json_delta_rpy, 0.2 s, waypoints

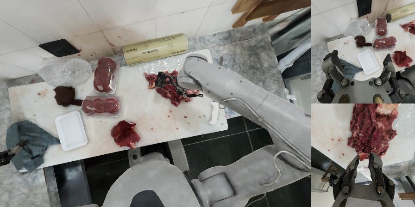R 407 -244 131, 0 0 -100, 87 -50 0, 29. L 359 444 312, 78 -30 -55, -37 -93 -2, 121. Camera 311 -92 782, 7 -2 -100, -25 -97 0

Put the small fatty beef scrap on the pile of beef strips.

{"right": {"position": {"x": 15.0, "y": 5.7, "z": -1.8}, "rotation": {"roll": -0.1, "pitch": 0.0, "yaw": 0.0}, "grip": 0.00}}
